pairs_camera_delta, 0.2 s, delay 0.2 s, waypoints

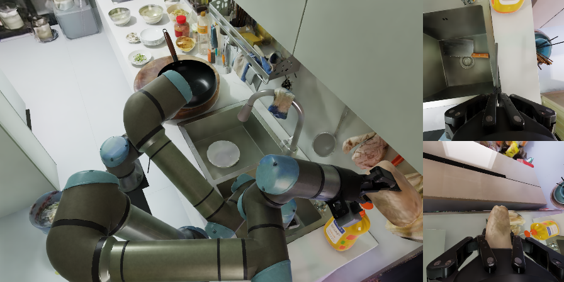R 394 118 664, 91 19 37, -40 60 69, 54. L 199 369 1056, 0 62 79, 29 75 -59, 5. Camera 1334, 0 -62 -79

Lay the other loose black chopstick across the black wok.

R: position x=+0 y=+1 z=+0 rotation rx=+0.1 ry=-0.1 rz=+0.2 grip=-33 | L: position x=-76 y=-217 z=+44 rotation rx=-0.3 ry=-18.4 rz=-23.6 grip=-5
